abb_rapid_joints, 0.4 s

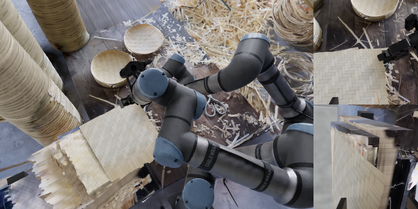R joints -54 -138 -93 1 156 43, 508 258 144, -33 89 -31, 10 -29 -95, 71. L joints -44 -54 -111 -86 69 41, 374 308 427, 47 -3 -88, 0 -100 3, 88. Camera -120 488 1216, 47 -25 -85, -47 -88 0
T_ROB_R: MoveAbsJ [-53.9,-137.9,-92.8,1.0,156.4,42.8], vmax, fine, tool0;
T_ROB_R: g_MoveTo 70.9;
T_ROB_L: MoveAbsJ [-44.2,-53.6,-110.9,-86.3,69.4,41.4], vmax, fine, tool0;
T_ROB_L: g_MoveTo 87.6;

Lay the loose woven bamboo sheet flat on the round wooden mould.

T_ROB_R: MoveAbsJ [-52.4,-138.9,-91.8,3.5,155.4,45.5], vmax, fine, tool0;
T_ROB_R: g_MoveTo 9.4;
